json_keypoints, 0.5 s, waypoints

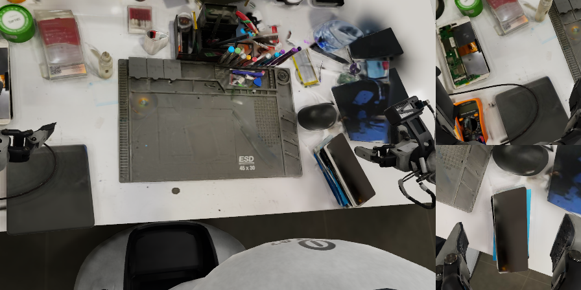R 318 -366 176, 49 20 -85, 38 -92 1, 93. L 351 345 225, 76 -22 -61, -28 -96 0, 120. Camera 154 199 856, 22 -28 -93, -6 -96 28
{"right": {"points": [258.5, -389.3, 277.8, 296.1, -313.5, 175.7, 339.3, -417.6, 176.6]}, "left": {"points": [259.4, 371.7, 298.2, 331.1, 278.0, 224.7, 370.1, 412.7, 224.9]}}

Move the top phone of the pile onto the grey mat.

{"right": {"points": [279.2, -385.5, 211.5, 257.2, -333.8, 91.7, 304.5, -435.1, 91.4]}}
